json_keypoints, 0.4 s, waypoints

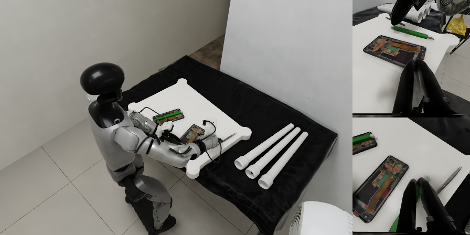R 387 -157 79, 50 54 -67, 75 -66 3, 0. L 252 -87 58, 57 -68 -45, -77 -64 -1, 0. Camera -189 -674 1015, 40 55 -73, 81 -59 0
{"right": {"points": [326.6, -221.6, 159.9, 379.5, -150.1, 78.8, 394.5, -163.3, 79.4]}, "left": {"points": [183.4, -5.0, 112.5, 244.7, -93.1, 57.8, 260.0, -80.3, 58.1]}}

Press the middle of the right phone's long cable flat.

{"right": {"points": [317.7, -216.5, 163.8, 345.4, -136.6, 78.1, 363.7, -144.8, 78.7]}, "left": {"points": [183.4, -4.1, 111.0, 243.0, -91.8, 54.0, 258.4, -79.1, 54.0]}}
